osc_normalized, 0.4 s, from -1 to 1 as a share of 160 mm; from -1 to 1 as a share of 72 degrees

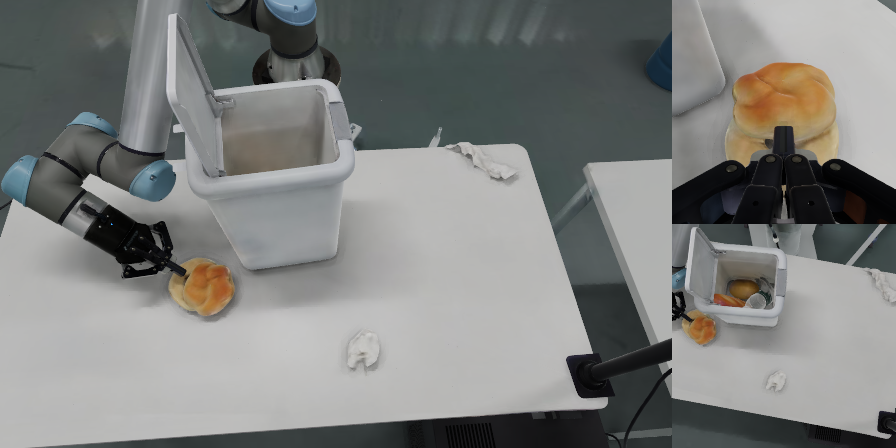R 628 67 59, -2 82 -57, 100 3 1, 0. Camera 797 476 864, -43 -19 -88, -42 91 1

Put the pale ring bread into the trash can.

[-0.001, 0.002, -0.096, 0.000, 0.000, 0.000, 1.00]
